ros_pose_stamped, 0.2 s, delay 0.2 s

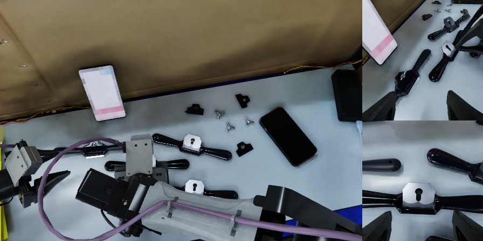R 315 92 62, 61 -12 -78, -11 -99 6, 57. L 344 272 110, 35 -83 -44, -92 -40 1, 49. Camera 112 50 739, 41 -8 -91, -19 -98 0
right_pose: {position: {x: 0.3153, y: 0.0923, z: 0.0616}, orientation: {x: 0.942, y: -0.044, z: 0.328, w: 0.046}}
right_gripper: {position: 0.0573}
left_pose: {position: {x: 0.3444, y: 0.2719, z: 0.1100}, orientation: {x: 0.709, y: -0.464, z: 0.442, w: 0.295}}
left_gripper: {position: 0.0491}

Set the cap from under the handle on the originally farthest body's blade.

right_pose: {position: {x: 0.3167, y: 0.0993, z: 0.0733}, orientation: {x: 0.939, y: -0.054, z: 0.338, w: 0.029}}
right_gripper: {position: 0.0579}
left_pose: {position: {x: 0.3443, y: 0.2719, z: 0.1100}, orientation: {x: 0.709, y: -0.463, z: 0.442, w: 0.295}}
left_gripper: {position: 0.0494}
